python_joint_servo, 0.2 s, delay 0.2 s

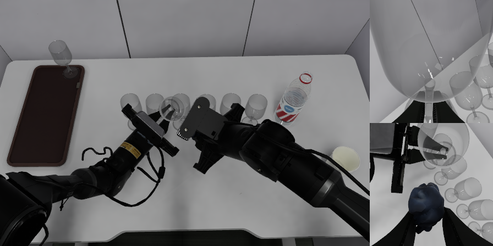R joints 47 85 -73 -8 48 -10, 284 -33 277, 49 37 -79, 80 -54 24, 25. L joints -35 104 -38 1 -56 25, 386 44 196, 82 -56 -10, -55 -72 -42, 7. Camera -4 1 866, 47 0 -88, 0 -100 0
right.servo_j([0.812, 1.477, -1.279, -0.145, 0.834, -0.178])
right.gripper.move(0.025)
left.servo_j([-0.604, 1.811, -0.661, 0.012, -0.981, 0.440])
left.gripper.move(0.007)

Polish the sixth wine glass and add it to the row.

right.servo_j([0.817, 1.467, -1.304, -0.161, 0.775, -0.163])
right.gripper.move(0.000)
left.servo_j([-0.604, 1.817, -0.660, 0.025, -0.978, 0.445])
left.gripper.move(0.000)
